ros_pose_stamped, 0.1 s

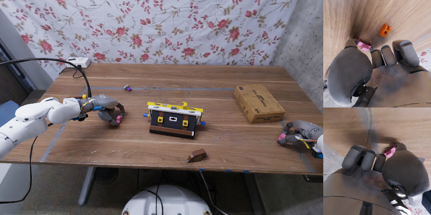R 429 -487 12, 12 12 -99, -69 72 0, 40, tips -43 -136 237, -43 -189 238, -13 -138 139, 5 -143 129, 24 -149 124. L 530 238 12, -3 -17 -99, 98 -18 0, 40, tips -59 143 226, -59 194 226, -25 148 130, -6 153 123, 13 163 111. Camera 39 18 617, 69 2 -73, 1 -100 -1
right_pose: {position: {x: 0.4288, y: -0.4870, z: 0.0116}, orientation: {x: -0.372, y: 0.924, z: 0.031, w: 0.080}}
right_gripper: {position: 0.0397}
right_thumb: {thumb_x: -0.0428, thumb_y: -0.1365, thumb_z: 0.2367}
right_index: {index_x: -0.0426, index_y: -0.1889, index_z: 0.2379}
right_middle: {middle_x: -0.0128, middle_y: -0.1385, middle_z: 0.1392}
right_ring: {ring_x: 0.0049, ring_y: -0.1434, ring_z: 0.1294}
right_little: {little_x: 0.0241, little_y: -0.1489, little_z: 0.1240}
left_pose: {position: {x: 0.5296, y: 0.2378, z: 0.0115}, orientation: {x: 0.764, y: 0.639, z: -0.066, w: 0.056}}
left_gripper: {position: 0.0402}
left_thumb: {thumb_x: -0.0589, thumb_y: 0.1431, thumb_z: 0.2260}
left_index: {index_x: -0.0588, index_y: 0.1942, index_z: 0.2265}
left_middle: {middle_x: -0.0248, middle_y: 0.1476, middle_z: 0.1300}
left_ring: {ring_x: -0.0059, ring_y: 0.1526, ring_z: 0.1225}
left_little: {little_x: 0.0126, little_y: 0.1630, little_z: 0.1111}

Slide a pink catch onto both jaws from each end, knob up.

right_pose: {position: {x: 0.4274, y: -0.4855, z: 0.0235}, orientation: {x: -0.371, y: 0.925, z: 0.034, w: 0.076}}
right_gripper: {position: 0.0000}
right_thumb: {thumb_x: -0.0429, thumb_y: -0.1361, thumb_z: 0.2367}
right_index: {index_x: -0.0423, index_y: -0.1880, index_z: 0.2378}
right_ring: {ring_x: 0.0049, ring_y: -0.1435, ring_z: 0.1293}
left_pose: {position: {x: 0.5288, y: 0.2374, z: 0.0242}, orientation: {x: 0.763, y: 0.640, z: -0.067, w: 0.056}}
left_gripper: {position: 0.0000}
left_thumb: {thumb_x: -0.0590, thumb_y: 0.1428, thumb_z: 0.2260}
left_index: {index_x: -0.0586, index_y: 0.1938, index_z: 0.2264}
